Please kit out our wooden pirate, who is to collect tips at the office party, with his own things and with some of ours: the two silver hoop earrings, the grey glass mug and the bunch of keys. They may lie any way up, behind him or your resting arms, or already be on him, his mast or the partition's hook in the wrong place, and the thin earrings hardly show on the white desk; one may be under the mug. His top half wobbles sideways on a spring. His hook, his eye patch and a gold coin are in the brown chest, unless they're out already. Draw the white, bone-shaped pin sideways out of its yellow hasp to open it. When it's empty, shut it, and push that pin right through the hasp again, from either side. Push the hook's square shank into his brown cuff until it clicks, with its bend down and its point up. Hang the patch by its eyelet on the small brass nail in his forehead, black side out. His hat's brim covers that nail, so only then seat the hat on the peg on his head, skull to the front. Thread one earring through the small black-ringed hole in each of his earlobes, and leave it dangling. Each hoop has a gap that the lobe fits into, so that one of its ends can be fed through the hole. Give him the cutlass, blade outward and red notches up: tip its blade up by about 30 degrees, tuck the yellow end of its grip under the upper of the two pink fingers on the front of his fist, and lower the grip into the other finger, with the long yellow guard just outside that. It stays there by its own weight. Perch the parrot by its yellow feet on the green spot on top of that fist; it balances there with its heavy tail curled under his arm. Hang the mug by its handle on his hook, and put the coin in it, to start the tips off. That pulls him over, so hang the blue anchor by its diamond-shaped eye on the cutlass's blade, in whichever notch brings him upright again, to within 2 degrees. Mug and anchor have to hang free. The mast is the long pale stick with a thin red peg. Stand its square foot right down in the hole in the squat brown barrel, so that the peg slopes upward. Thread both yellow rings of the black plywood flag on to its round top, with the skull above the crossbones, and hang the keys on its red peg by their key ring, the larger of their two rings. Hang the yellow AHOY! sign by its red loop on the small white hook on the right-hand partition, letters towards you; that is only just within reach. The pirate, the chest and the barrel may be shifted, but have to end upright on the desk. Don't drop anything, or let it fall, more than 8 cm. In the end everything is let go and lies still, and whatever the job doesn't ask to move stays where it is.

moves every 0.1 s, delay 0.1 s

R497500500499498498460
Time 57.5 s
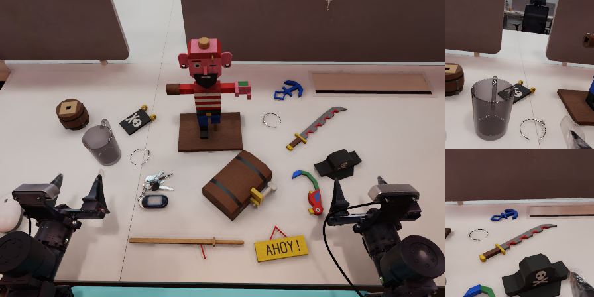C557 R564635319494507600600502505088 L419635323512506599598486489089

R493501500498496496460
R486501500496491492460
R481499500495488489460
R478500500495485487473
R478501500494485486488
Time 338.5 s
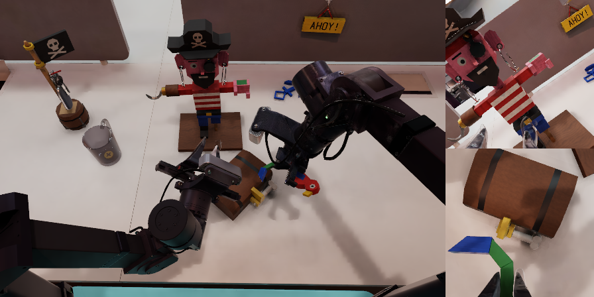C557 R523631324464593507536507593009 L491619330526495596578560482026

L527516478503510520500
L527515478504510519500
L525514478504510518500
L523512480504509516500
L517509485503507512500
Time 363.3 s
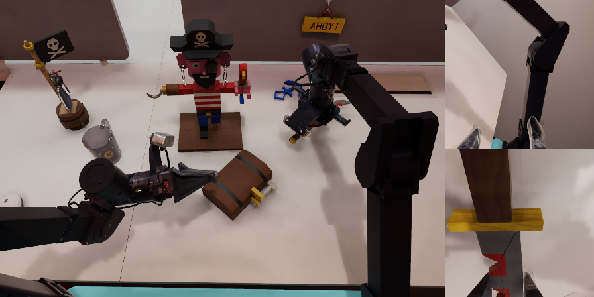C557 R562661378518597514434502575022 L492621315599485508493421439037

R500494502
R500494502
R500495501
R500498501
hold
hold
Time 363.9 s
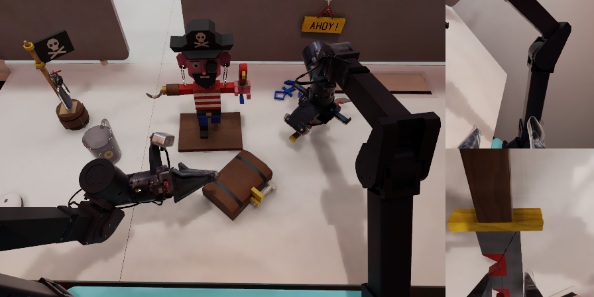C557 R562660379518597515434500575022 L492621315599485508493421439037

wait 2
R497499495499502501490
R494498490497504503490
R488494479494508508490
R482491472492511511490
R478489467491513513490
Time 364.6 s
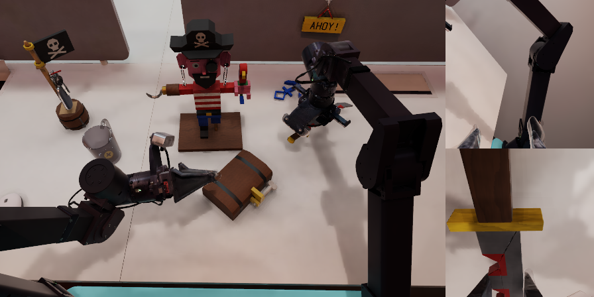C557 R560658374514598510439501579022 L492621315599485508493421439037

R477490465490515513490
R484494476493511509490
R484494476492511509490
R480493472491513511490
R484494477492510509490
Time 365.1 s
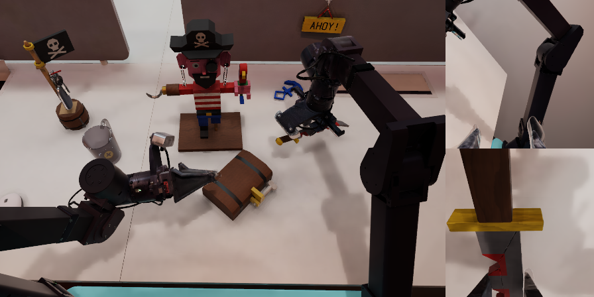C557 R551654361498600495455503589022 L492621315599485508493421439037

R483492477492511509490
R479492473490513510490
R474489467488515512490
R472489466488516513490
R473489467488517513490
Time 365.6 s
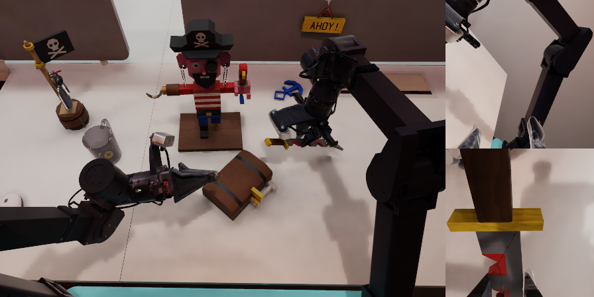C557 R542649349483597484472511595022 L492621315599485508493421439037

R472488469487517512490
R472488471487517512490
R471488471487516513490
R472487472487516514490
R472486474487516514490
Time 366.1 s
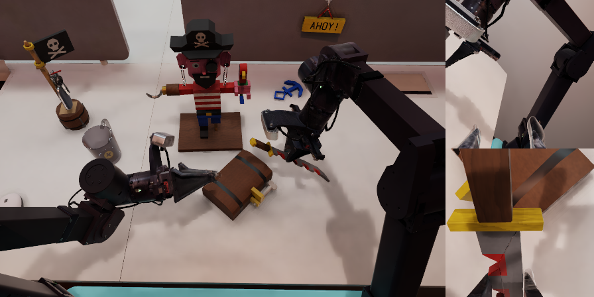C557 R531644335462589475492524597022 L492621315599485508493421439037

R471486476486516514490
R471485477486515514490
R472484477486515515490
R472483478486514515490
R473483480486514516490
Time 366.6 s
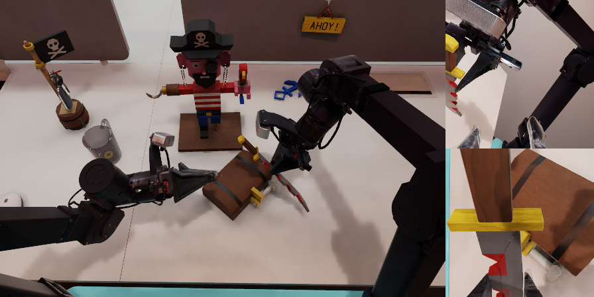C557 R520638324441575470507542590022 L492621315599485508493421439037

R474483480486513516490
R475481480485512516490
R476481481485512517490
R479482481485510517490
R482483484486508515490
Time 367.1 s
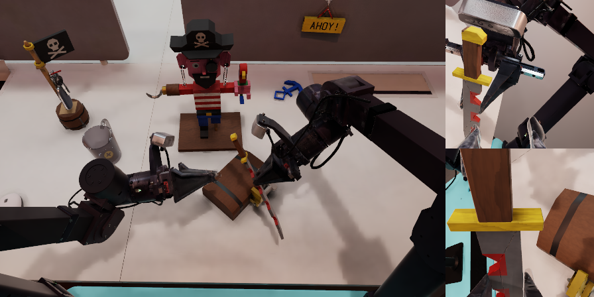C557 R511632315424557469512559580022 L492621315599485508493421439037

R486485488488506513490
R489487490490505511490
R491489490491504510490
R492490491492503509490
R493491493493502508490
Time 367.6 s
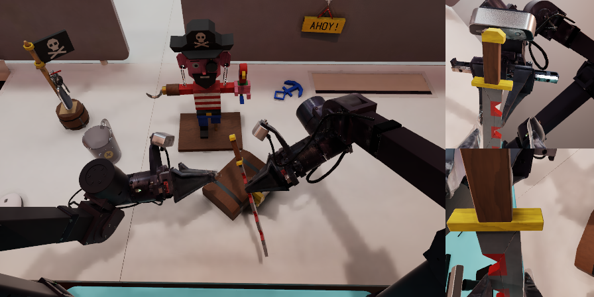C557 R506628309414541469509572569022 L492621315599485508493421439037

R493491494493502508490
R494492493493502508490
R494492493493502508490
R495492494494501507490
R496493497496501505490
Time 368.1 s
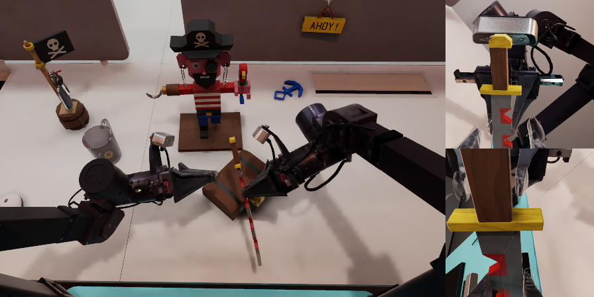C557 R505627306412534468507577564022 L492621315599485508493421439037

R498494498497501504490
R498495499498500504490
R498495499498500504490
R498496499498500504490
R498496500498500504490
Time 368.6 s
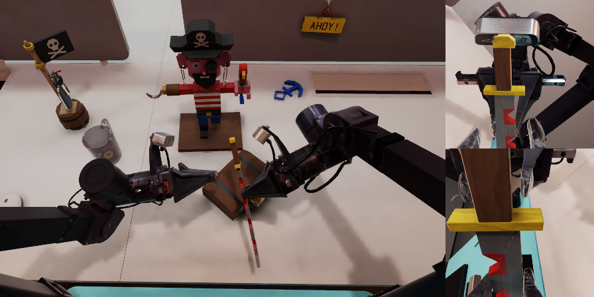C557 R504626306411532469506577563022 L492621315599485508493421439037

R498497500498500503490
hold
hold
hold
hold
